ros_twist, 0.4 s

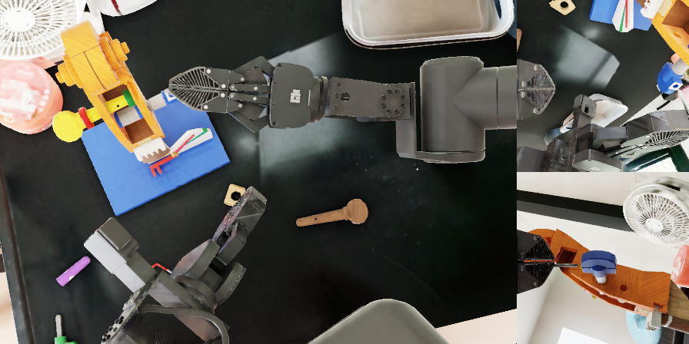R 427 -14 265, 51 85 11, -82 52 -23, 3. L 280 -38 199, 46 -70 -54, -1 -61 79, 1. Camera 190 1 928, 16 -8 -98, -46 -89 0

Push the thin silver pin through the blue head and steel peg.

right_twist: {linear: {x: 0.002, y: -0.003, z: -0.009}, angular: {x: 0.04, y: 0.02, z: 0.00}}
right_gripper: {position: 0.000}
left_twist: {linear: {x: 0.000, y: 0.000, z: 0.000}, angular: {x: 0.00, y: 0.00, z: 0.00}}
left_gripper: {position: 0.002}
